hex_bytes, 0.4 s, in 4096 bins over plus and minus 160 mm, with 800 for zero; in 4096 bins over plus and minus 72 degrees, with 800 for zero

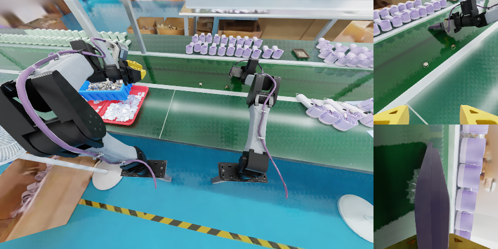R 410 530 777, 20 37 91, 7 -93 36, 12. L -206 285 446, 81 25 52, 54 2 -84, 33. Camera 573, -3 86 50, 100 3 0

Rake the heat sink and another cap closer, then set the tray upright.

7FC73454E88580C7FDFFF800800800800800800A38
